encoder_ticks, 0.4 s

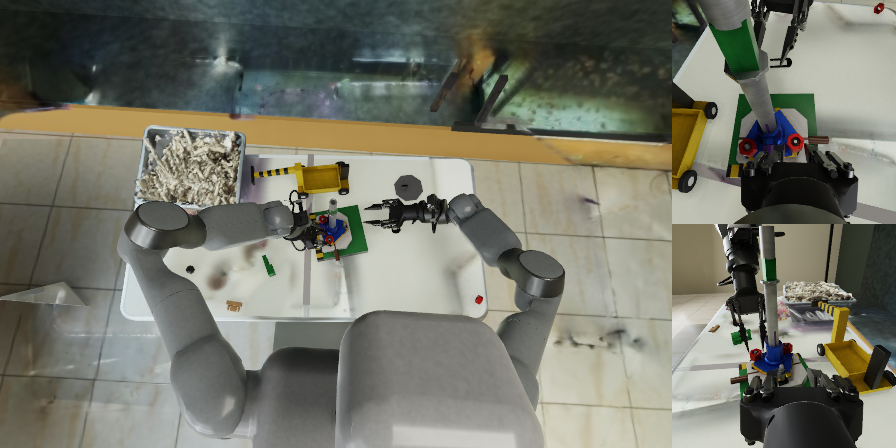R joints -8 56 -66 44 59 28 -57, 519 -46 136, 3 90 -43, 100 -3 -1, 44. L joints -18 -54 101 -83 -62 12 14, 445 79 97, 12 -49 -86, -97 -25 1, 31. Camera 70 47 1388, 32 0 -95, 5 -100 1
1961,2689,1293,2552,2717,2369,1395,44,1844,1431,3193,1104,1339,2180,2204,31

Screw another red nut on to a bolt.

1961,2689,1293,2552,2717,2369,1395,45,1837,1459,3173,1047,1281,2226,2126,37
